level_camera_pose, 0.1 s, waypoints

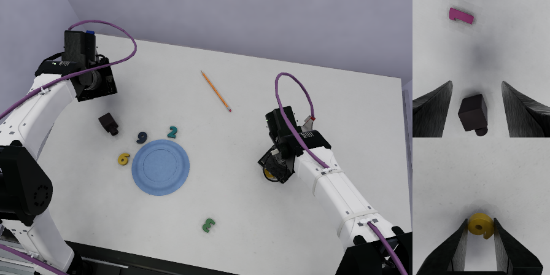R 188 735 185, 15 97 17, -71 -2 71, 33. L -316 695 417, -19 84 51, 96 5 28, 58. Camera 779, 0 93 36, 100 0 0
R547684296515597517429498571033 L421674354481584551596505528058

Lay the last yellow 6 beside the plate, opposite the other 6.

R536682297521597515439500579000 L416679364493585552599502510058
